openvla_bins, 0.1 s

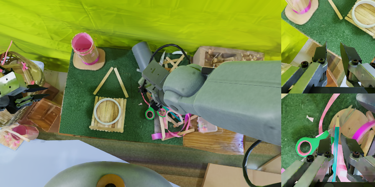R 46 16 740, -17 8 98, 62 -77 17, 14. L -275 -5 641, 49 -8 87, 45 87 -18, 19. Camera 757, 0 -21 -98

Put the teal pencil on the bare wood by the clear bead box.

128 128 130 128 128 128 41 128 128 128 128 128 128 55
